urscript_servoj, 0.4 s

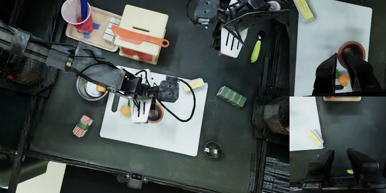R joints -29 -7 17 5 67 -25, 156 -145 177, 3 20 -98, 100 -7 1, 27. L joints -5 11 15 -4 34 -14, -54 -8 104, -10 -48 -87, -98 -12 18, 10. Camera -107 12 704, 12 2 -99, 19 -98 0
servoj([-0.5045, -0.1250, 0.3012, 0.0812, 1.1745, -0.4334]) # right
rq_move(145) # right
servoj([-0.0858, 0.1843, 0.2667, -0.0659, 0.5953, -0.2359]) # left
rq_move(211) # left

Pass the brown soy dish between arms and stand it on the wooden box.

servoj([-0.5834, -0.2345, 0.4289, 0.0921, 1.1852, -0.5020]) # right
rq_move(150) # right
servoj([0.1392, -0.0701, 0.3367, -0.0096, 0.7628, -0.3275]) # left
rq_move(255) # left
